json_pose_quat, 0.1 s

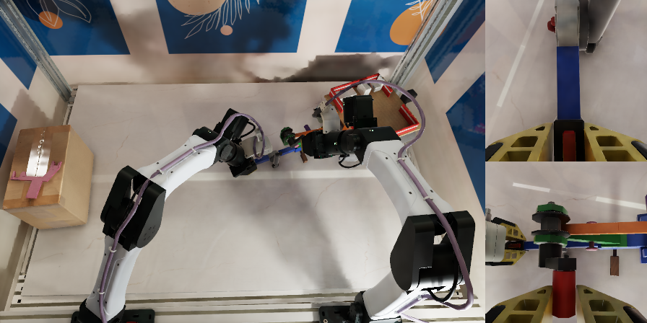R 420 -194 155, 44 49 -75, 33 -87 -37, 14. L 424 -45 42, 18 -48 -86, -93 -36 0, 18. Camera -37 -10 905, 48 -1 -88, -2 -100 0
{"right": {"position": [0.420, -0.194, 0.155], "rotation": [0.232, -0.930, -0.113, -0.262], "gripper": 0.014}, "left": {"position": [0.424, -0.045, 0.042], "rotation": [0.149, 0.796, -0.545, 0.218], "gripper": 0.018}}

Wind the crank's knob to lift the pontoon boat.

{"right": {"position": [0.421, -0.200, 0.141], "rotation": [0.223, -0.932, -0.119, -0.260], "gripper": 0.000}, "left": {"rotation": [0.150, 0.795, -0.545, 0.218], "gripper": 0.006}}
